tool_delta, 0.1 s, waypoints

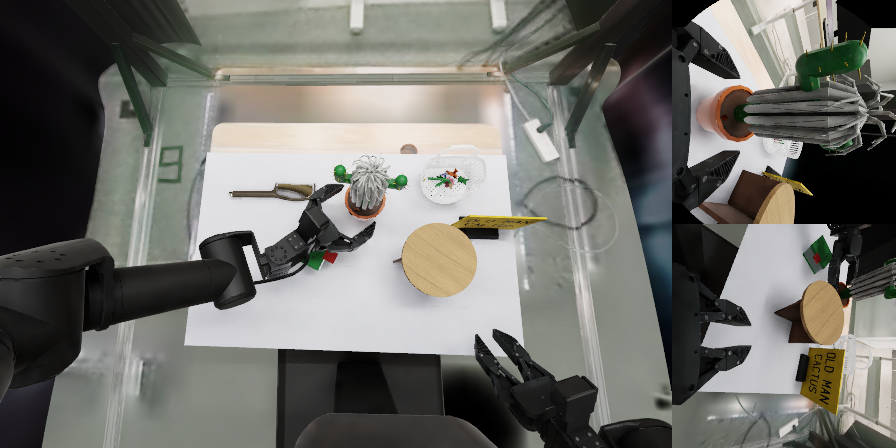R 294 638 -117, -20 77 61, 96 3 28, 34. L 41 657 178, 72 37 58, 63 0 -78, 108. Camera 729, -3 98 19, 100 3 0

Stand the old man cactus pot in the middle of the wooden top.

R500500501500500500501 L501498528499500500499
